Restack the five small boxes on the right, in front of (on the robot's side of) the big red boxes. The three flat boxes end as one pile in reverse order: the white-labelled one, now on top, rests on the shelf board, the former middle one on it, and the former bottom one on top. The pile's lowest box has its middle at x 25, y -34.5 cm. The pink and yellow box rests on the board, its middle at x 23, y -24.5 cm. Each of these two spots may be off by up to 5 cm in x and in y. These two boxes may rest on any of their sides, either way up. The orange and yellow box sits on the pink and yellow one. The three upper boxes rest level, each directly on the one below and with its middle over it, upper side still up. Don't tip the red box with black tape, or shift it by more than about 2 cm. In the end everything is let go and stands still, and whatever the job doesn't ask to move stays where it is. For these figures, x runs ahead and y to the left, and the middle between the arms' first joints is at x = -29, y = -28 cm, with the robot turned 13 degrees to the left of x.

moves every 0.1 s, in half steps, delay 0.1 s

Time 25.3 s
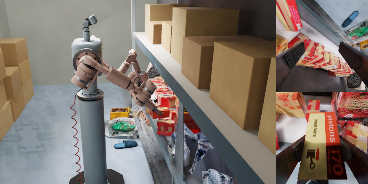C520 R538694676571569513518500402060e504640600 L517694774534592521429511570082e452670783

R503424404500540498490 L536528374525506491500
R513444393498540498490e522462485 L534530386523504491500
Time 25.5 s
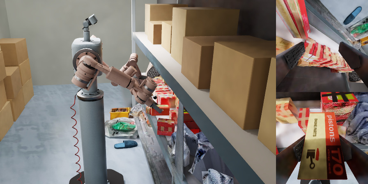C520 R538685666573569503504500400060e505637601 L521697761537588529430506571082e453670774

R522462384498540500490e523460467 L533534396521504491500e510482427
R527478391498534500490 L526538433515504494500e510486459
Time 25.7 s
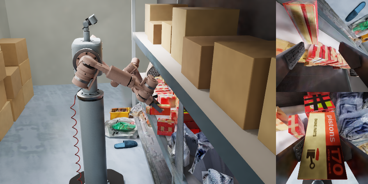C520 R539680654572569491488500401060e507634599 L525701750541584536431503572082e453669765

R528490401500530500490 L519538464510504497500
R522504430500520500490 L510522487
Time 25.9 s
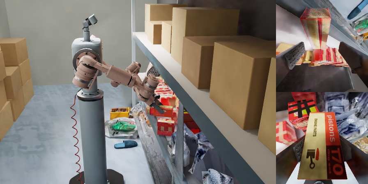C520 R542679643571568482476500403060e509632594 L527705744543582539432501573082e454668761

R516516456498512500490e506488473 L501506494
R509512479500506500490e506486487
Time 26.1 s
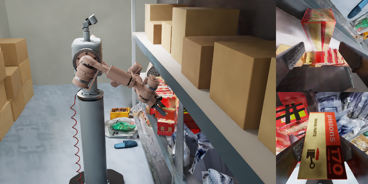C520 R544679637570568478469500405060e509632590 L528707743543581540432499573082e454667760

R505500493 Le507496507
Le509496507
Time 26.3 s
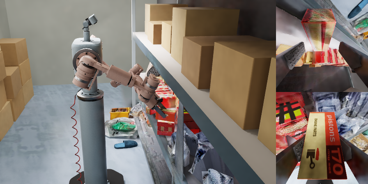C520 R544681635569568476468500405060e509631589 L528707743543581540432500573082e454667760

hold
hold
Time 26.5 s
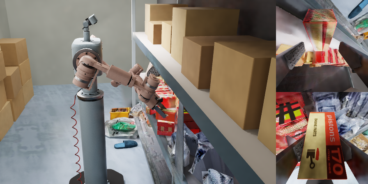C520 R544681635569568476468500405060e509631589 L528707743543581540432500573082e454667761

hold
L508508503
L513518508
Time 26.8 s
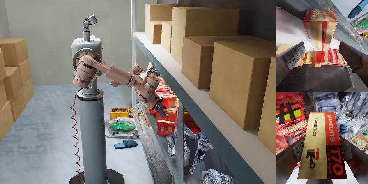C520 R545680635569568476468500405060e509631589 L529707743543581540432500573082e454667761

L515530510500502500500
L515540510
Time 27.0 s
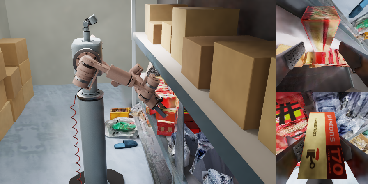C520 R545680635569568476468500405060e509631589 L530709744544581540432500574082e454667761

L509540507e503502519
L503534505e504500517
